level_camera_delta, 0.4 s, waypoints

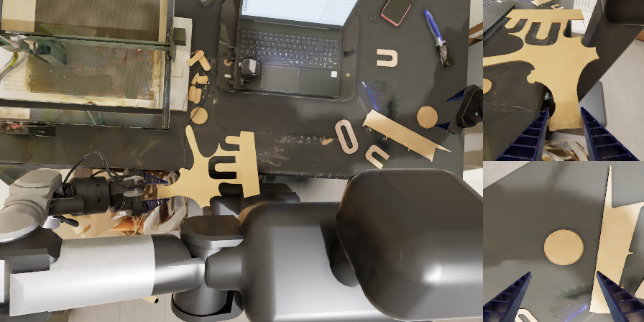R 758 909 166, 0 100 0, -44 0 -90, 91. L -136 819 -76, 84 55 0, 13 -19 -97, 45. Camera 992, 9 100 1, 100 -9 0

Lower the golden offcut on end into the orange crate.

R500500500500500500501 L399522421485492532455
